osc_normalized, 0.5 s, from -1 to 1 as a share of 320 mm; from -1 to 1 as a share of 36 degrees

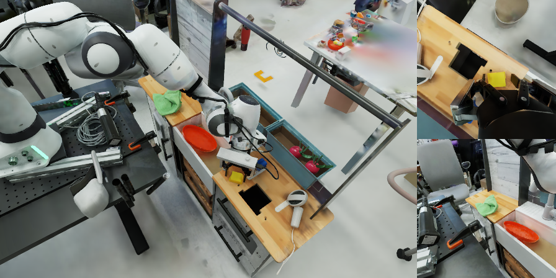R 586 -363 23, -21 -24 -95, -62 78 -6, 70. Camera 245 -728 927, 30 52 -80, 87 -50 1

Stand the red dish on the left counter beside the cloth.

[0.000, 0.000, 0.001, 0.000, 0.000, 0.000, -0.61]
